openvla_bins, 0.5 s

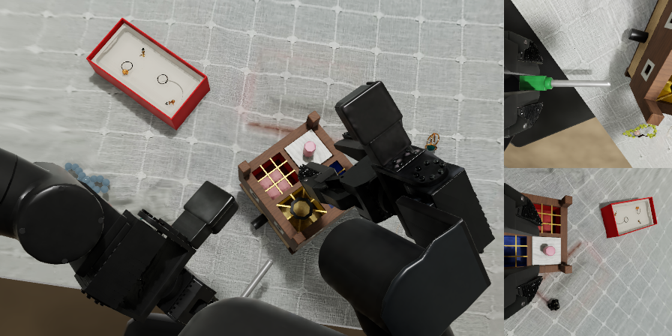R 101 -15 737, -35 -23 91, 80 -58 16, 40. L -36 209 764, 40 47 79, 70 40 -59, 20. Camera 867, 0 -26 -97

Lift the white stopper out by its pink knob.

116 119 161 128 128 128 125 128 128 128 128 128 128 0
